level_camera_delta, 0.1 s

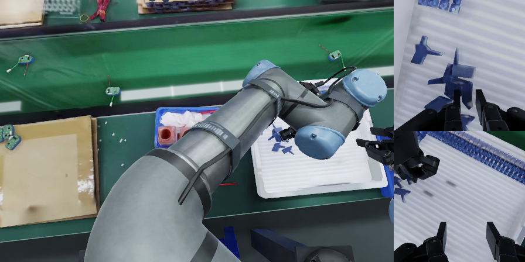R 455 602 159, -29 87 40, 81 0 58, 48. L 288 715 190, -13 99 -5, 91 14 40, 20. Camera 756, 1 96 28, 100 -1 0

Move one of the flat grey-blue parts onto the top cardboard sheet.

R500500500500500500501 L500503499500500500501
